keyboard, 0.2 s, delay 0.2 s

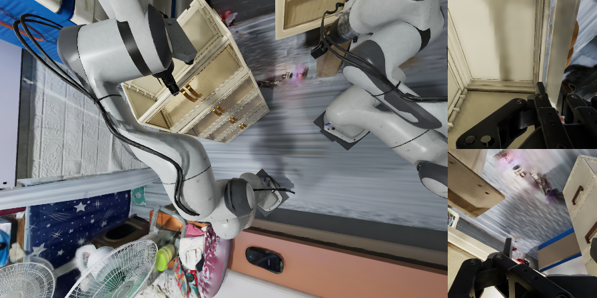R 113 689 431, -31 89 34, -72 1 -69, 88. L -389 458 240, -37 91 -18, 53 4 -85, 15. Camera 1372, -39 92 5, 92 39 0

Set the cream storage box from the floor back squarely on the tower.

L> x15
